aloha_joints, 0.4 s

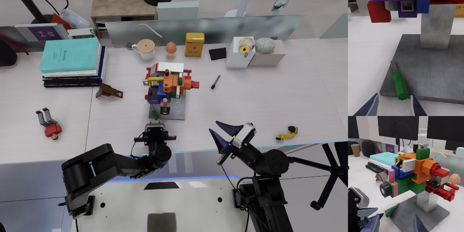R joints 5 22 16 8 -42 3, 219 -177 246, 70 71 1, 71 -70 -3, 34. L joints -61 117 40 53 -64 -19, 310 33 57, 98 5 -20, 3 -100 -6, 32. Camera 32 -29 793, 39 -3 -92, -4 -100 1
[-1.066, 2.041, 0.693, 0.925, -1.112, -0.335, 0.36, 0.095, 0.377, 0.277, 0.138, -0.732, 0.047, 0.39]

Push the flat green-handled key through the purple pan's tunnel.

[-1.086, 2.098, 0.691, 0.970, -1.134, -0.406, 0.36, 0.095, 0.377, 0.277, 0.138, -0.732, 0.047, 0.40]
